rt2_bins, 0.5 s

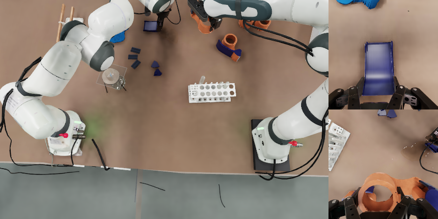R 490 -172 221, -1 0 -100, 81 59 -1, 78. L 612 68 30, 1 18 -98, 100 -7 0, 63. Camera -185 8 1154, 25 1 -97, 3 -100 -1

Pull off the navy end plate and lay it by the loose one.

0 114 149 118 128 128 128 143 128 125 150 128 129 128 31
